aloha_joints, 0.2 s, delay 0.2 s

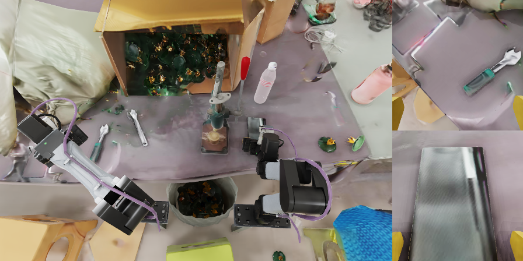R joints -1 84 12 32 2 2, 310 -245 23, 77 -6 -64, -7 -100 0, 92. L joints 56 69 64 -51 4 6, 179 478 211, 36 43 -83, 76 -65 0, 93. Camera -114 17 929, 46 1 -89, 4 -100 0
[0.981, 1.196, 1.109, -0.892, 0.062, 0.096, 1.00, -0.023, 1.465, 0.215, 0.561, 0.037, 0.028, 0.99]

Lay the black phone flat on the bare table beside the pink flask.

[0.981, 1.196, 1.109, -0.892, 0.062, 0.096, 1.00, -0.015, 1.595, 0.193, 0.739, 0.036, 0.029, 1.00]
